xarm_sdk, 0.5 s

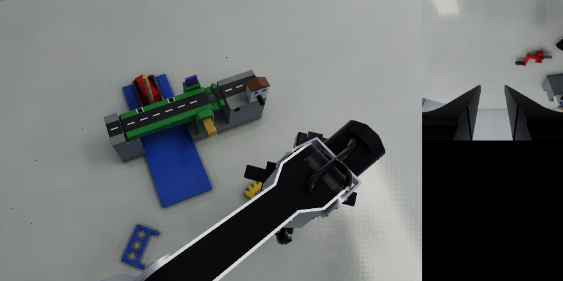R 196 -394 173, 52 -3 -85, 6 100 0, 34. L 248 -178 76, 28 -20 -94, 49 87 -4, 36. Camera 109 2 636, 41 -9 -91, -22 -98 0
right.set_servo_cartesian([196.4, -393.6, 173.2, -179.9, 31.3, 176.8])
right.set_gripper_position(330)
left.set_servo_cartesian([248.5, -177.7, 75.7, -177.4, 19.9, 151.6])
left.set_gripper_position(352)

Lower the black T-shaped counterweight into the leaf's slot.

right.set_servo_cartesian([195.2, -394.4, 173.0, -180.5, 31.1, 176.1])
right.set_gripper_position(327)
left.set_servo_cartesian([250.8, -191.1, 55.3, -179.3, 20.4, 149.8])
left.set_gripper_position(364)
